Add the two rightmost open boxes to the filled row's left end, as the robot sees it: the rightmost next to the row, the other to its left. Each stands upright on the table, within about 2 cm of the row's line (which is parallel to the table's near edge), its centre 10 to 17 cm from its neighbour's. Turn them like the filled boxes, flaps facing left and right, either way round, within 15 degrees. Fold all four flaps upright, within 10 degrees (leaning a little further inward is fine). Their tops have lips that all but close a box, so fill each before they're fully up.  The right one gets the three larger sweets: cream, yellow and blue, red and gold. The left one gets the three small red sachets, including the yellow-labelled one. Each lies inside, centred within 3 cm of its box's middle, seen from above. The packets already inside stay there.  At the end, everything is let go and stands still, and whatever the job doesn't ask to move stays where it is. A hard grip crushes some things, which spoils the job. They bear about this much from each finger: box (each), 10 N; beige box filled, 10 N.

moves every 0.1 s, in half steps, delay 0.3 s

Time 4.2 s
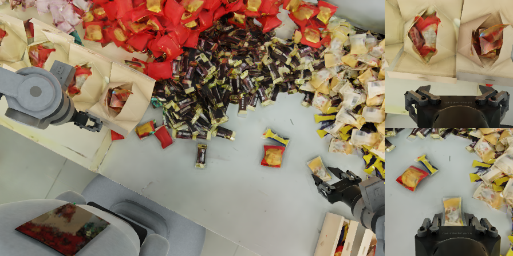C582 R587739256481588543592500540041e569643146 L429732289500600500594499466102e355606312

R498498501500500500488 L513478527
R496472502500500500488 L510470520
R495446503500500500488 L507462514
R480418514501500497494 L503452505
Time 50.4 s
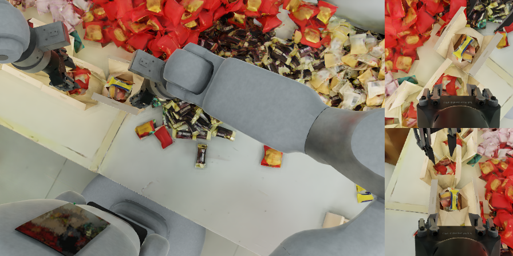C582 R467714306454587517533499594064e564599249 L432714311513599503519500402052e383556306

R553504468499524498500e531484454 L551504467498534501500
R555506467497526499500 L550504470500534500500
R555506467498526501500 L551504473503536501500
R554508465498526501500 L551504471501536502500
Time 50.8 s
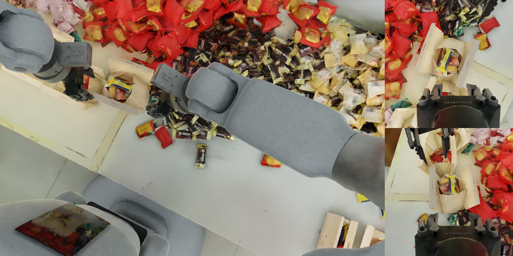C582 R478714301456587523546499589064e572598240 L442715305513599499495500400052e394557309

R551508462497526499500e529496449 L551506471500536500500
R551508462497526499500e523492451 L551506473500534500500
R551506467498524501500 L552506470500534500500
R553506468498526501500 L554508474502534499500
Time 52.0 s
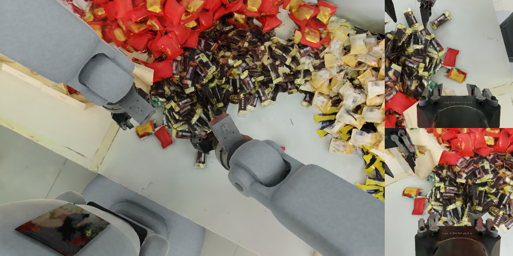C582 R510718283475588541586501551064e586599206 L471720287507599493429500429052e425565311

R551506467498526501500 L539530484499518498500
R554506470500526500500 L526540490501510497500
R552508469500528500500 L518548491e510564522
R552506469498528501500 L507532497e492552524
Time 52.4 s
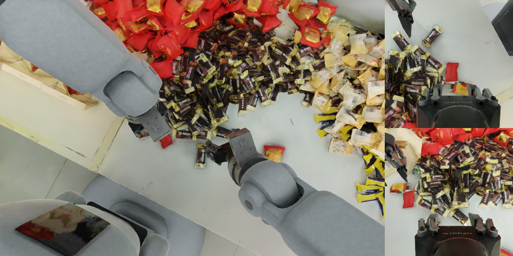C582 R522719277484588545595500533064e588600192 L480725281505599491416499446052e433574313

R549506468498526501500 L506510499
R554506470500526500500 L509498505
R552506469500526500500 L504500505
R553506468500526500500 L504500503e488512508
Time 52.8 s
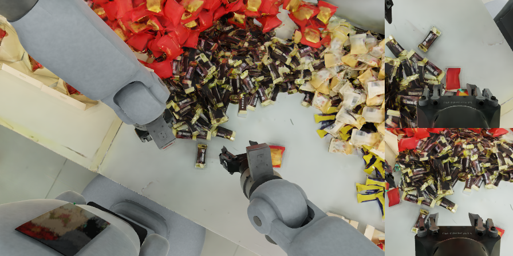C582 R531721271492588546599500516064e588602181 L481731280505599491416500446052e434580316

R552506469498526501500e485522432 Le487514511
R554508470498528501500
R551506471500526500500
R533504482500516500500
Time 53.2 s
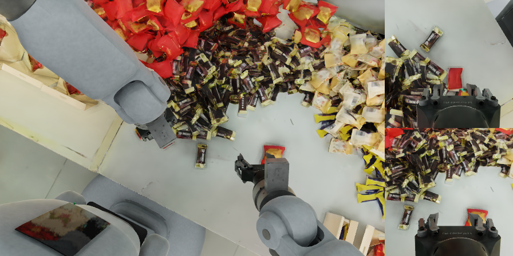C582 R542722265501588547600500498064e586604169 L481731280506599491416500446052e433581316

R529510486500516500500
R532514487500518500500
R531518485497518499500
R519512489497512499500
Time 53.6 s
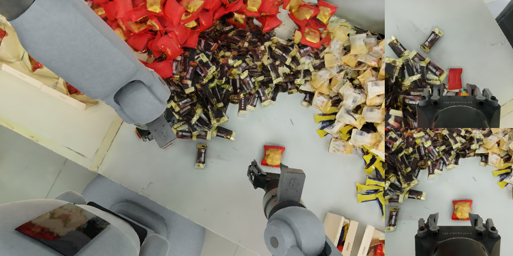C582 R550723262508588546598500483064e583607161 L482731280506599491415500447052e433582317

R510512497
R508516503
R508518503
R507516501e503506505 Le494508505
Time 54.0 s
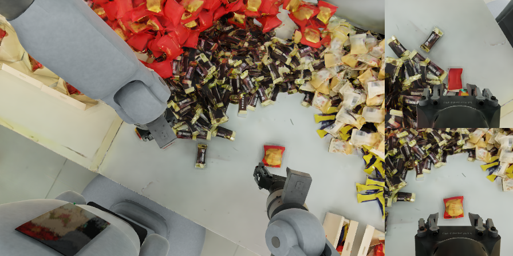C582 R554725260511589545597500476064e584607161 L482731280506599492416500446052e432582317

R504514500 Le494508505
R506512504
R506512504
R506510504
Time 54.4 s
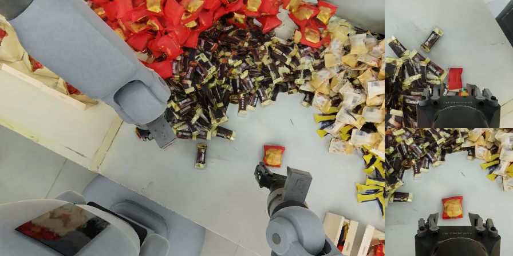C582 R555728261511589545597500476064e584608164 L482731281506599492416500446052e432582317

R505506502
R503502501
hold
hold
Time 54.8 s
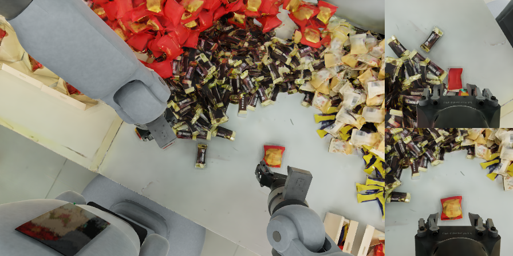C582 R555729261511589545597500476064e585608166 L482731280506599491416500446052e432583317

hold
R503518510501496502500 L496516500
R501534517501492502500 L492532497
R506538517 L491536495
R503534512 L496530497
R503530512 L502528499
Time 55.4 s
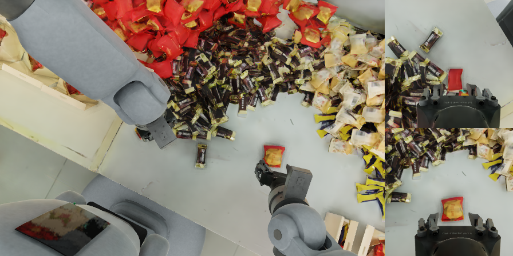C582 R555732263509588546598501478064e586608169 L481733280506599491416500446052e432585318

R504530513 L502528499
R504518509499500498494 L502518499501502502494
R501508502499500498494 L500506500501502502494e497512504
R500500500500502500488 L501502502500500500488e493508503
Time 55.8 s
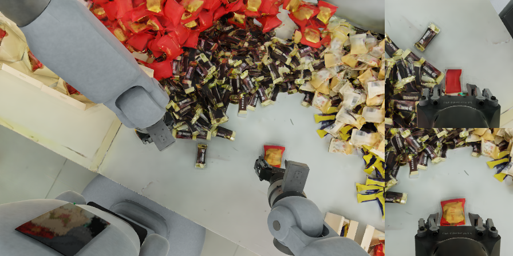C582 R556739266509589545598500479063e587609176 L481739279505599491416500446051e433590319

R500500500500502500488e498506492 L500500500497498499488
R501500502500500500488 L500500500500500500488
R501500497500500500488 L497500504500500500488
R502500499500500500488 L500500500500500500488
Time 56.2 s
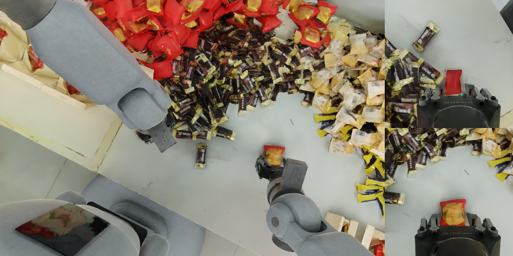C582 R556739267510589545598500479050e588610178 L481740279505599491415500447038e434591319

R502500499500500500488 L500500500500500500488
R500500500500500500488 L500500500500500500488
R500500500500500500494 L500500500500500500494
R500500500500500500494 L500500500500500500494
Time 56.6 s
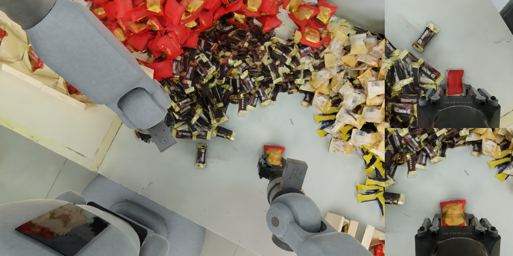C582 R556739267510589545598500479046e588611178 L481740279505599491415500447033e434591319

R498472501500500500494 L498474501500500500494
R495444503500500500504 L496446502500500500504
R474414519 L495416503
R456400528 L491402500
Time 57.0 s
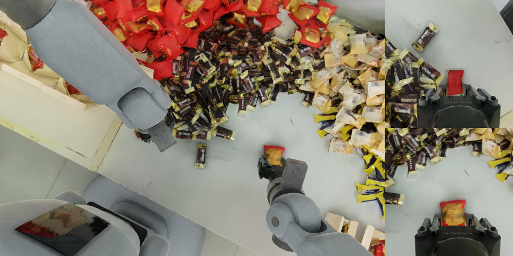C582 R556738266510589544598500479046e587610176 L480739279505600491415499447033e432588318

R450410530 L494412501
R457426527e498500492 L495430498
R476460514e499506494 L496464497
R488486508 L501488497
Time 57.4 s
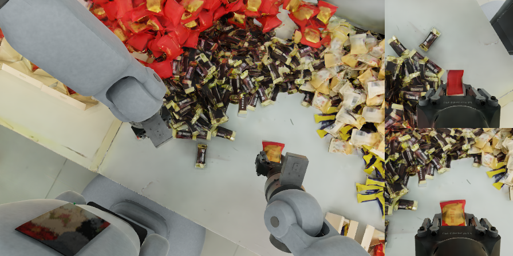C582 R550722269510589544598500478046e586608171 L479721281505600491415500447033e427577317

hold
hold
hold
hold
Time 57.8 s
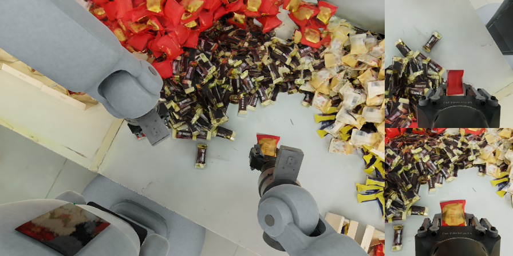C582 R547717271510589545598500479046e586608171 L479717280505600492415500447034e422572316

R482498509500488500500 L478500510500490500505
R462498518503476501500 L460500523500482500500
R450496526503470501500 L448500531500480500500
R449498524500468500500 L450498530500480500500e465470492
R448496525502464499500 L448498531500478500500e475462485
R449496527503464501500 L448498534501480502500
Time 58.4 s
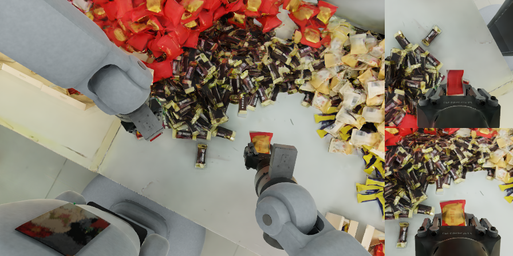C582 R539717274501588547600501495046e587607174 L472717284507599492422500437034e416570316

R448498525501466502500 L447500532501480502500
R450498526500466500500 L450500530500478500500
R449496527502466499500 L450498530500478500500e473470484
R449496529503466501500 L448498531500478500500e480464481
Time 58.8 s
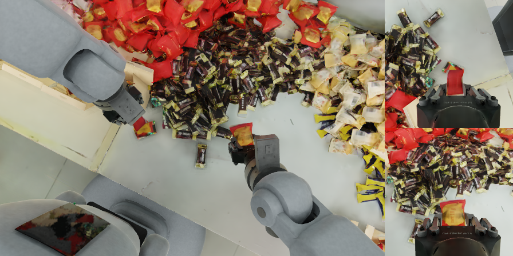C582 R529716279490588547598502518046e588606181 L463716290507599493431499428034e409566315

R449496527503466501500 L448498536503480501500
R452496530502466499500 L447500532500480500500
R449496529502466499500e493474574 L450498530500480500500
R450496530502466499500e489470579 L451498532500478500500e466482485
